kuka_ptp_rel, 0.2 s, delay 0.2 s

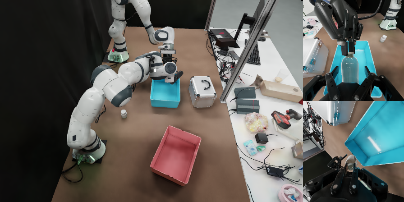R joints 11 31 41 -104 34 157 53, 480 75 245, 0 71 -70, -65 -54 -54, 23. L joints -11 11 -22 -127 -65 144 111, 472 117 200, 0 -70 -72, -100 1 0, 88. Camera 431 -981 1180, -5 62 -78, 100 8 0

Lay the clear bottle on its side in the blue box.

R: PTP_REL {A1 0.08, A2 -0.09, A3 -0.11, A4 0.01, A5 0.08, A6 -0.07, A7 -0.02}
R: GRIP(0.1)
